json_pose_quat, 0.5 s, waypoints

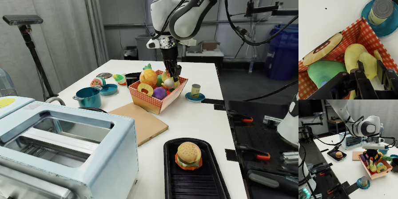R 476 -177 119, -15 -22 -96, -60 79 -9, 26. Camera 386 580 431, 24 -84 -49, -97 -26 -4
{"arm": {"position": [0.476, -0.177, 0.119], "rotation": [0.107, 0.312, -0.941, 0.082], "gripper": 0.026}}

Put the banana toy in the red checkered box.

{"arm": {"position": [0.474, -0.175, 0.121], "rotation": [0.106, 0.313, -0.940, 0.082], "gripper": 0.005}}
